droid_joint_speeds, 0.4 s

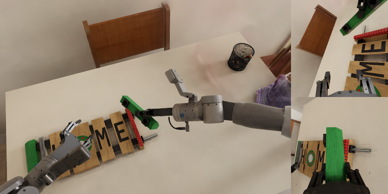R joints 63 60 -92 -103 124 13 -6, 474 -93 104, 49 67 -56, 17 -70 -69, 40. L joints -78 67 117 -113 -28 -3 13, 463 112 134, 67 -66 -35, -67 -34 -66, 58. Camera 121 20 811, 50 -18 -85, -33 -94 0

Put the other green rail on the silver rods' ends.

[0.03, 0.05, -0.08, -0.36, -0.30, -0.33, -0.68, 1.00, -0.11, 0.07, -0.15, -0.27, -0.77, 0.56, -0.08, 0.18]
